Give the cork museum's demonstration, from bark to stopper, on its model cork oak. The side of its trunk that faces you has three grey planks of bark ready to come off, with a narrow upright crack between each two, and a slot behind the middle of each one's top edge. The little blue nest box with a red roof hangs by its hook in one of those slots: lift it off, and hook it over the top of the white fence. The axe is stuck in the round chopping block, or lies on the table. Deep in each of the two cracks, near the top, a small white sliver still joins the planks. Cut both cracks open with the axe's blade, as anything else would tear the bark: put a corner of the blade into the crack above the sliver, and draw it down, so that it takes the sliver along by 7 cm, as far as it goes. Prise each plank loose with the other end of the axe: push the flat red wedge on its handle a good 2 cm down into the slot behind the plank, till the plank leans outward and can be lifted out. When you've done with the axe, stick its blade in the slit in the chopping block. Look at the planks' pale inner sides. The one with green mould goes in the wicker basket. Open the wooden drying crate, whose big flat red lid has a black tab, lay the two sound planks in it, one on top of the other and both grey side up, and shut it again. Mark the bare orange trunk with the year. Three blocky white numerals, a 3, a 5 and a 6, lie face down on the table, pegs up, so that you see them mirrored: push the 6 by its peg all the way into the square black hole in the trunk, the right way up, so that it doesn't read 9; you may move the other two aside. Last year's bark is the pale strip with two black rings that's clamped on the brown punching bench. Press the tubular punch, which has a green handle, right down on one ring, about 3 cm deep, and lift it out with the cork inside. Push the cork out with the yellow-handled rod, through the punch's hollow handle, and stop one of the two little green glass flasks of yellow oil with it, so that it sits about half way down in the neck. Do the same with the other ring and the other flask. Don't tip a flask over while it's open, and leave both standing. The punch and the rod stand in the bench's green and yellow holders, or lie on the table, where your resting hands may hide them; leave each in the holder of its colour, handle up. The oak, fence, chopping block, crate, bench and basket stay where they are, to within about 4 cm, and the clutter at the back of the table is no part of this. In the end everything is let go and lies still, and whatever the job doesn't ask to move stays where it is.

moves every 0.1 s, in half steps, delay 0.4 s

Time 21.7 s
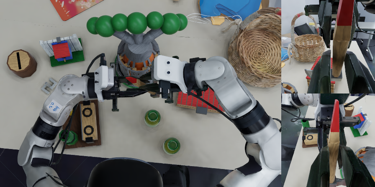C576 R499667298414551503504501600014e562652259 L506671298600494503502499400014e437689260

hold
R498500498500500500520
R498498498500500500520
R500498498500500500515
L498494500
L498496500
L498496500
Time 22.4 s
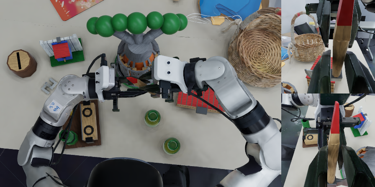C576 R499667298414551503503501600017e563652259 L506671298600495503503499400014e437689260

L498496500
R528484500
R556468500
R577492508503510512500 L473492492507510517490
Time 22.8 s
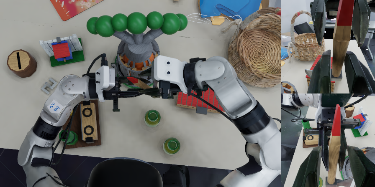C576 R499667298414550502503501600032e563652259 L506672298600495503503498400014e437689260

R581526516506520522500 L449484484513520535490
R581548516508526529500 L429500487518526551490
R575538514513524533500 L427522488516528555490
R575536510515526535500 L442554504514522549490
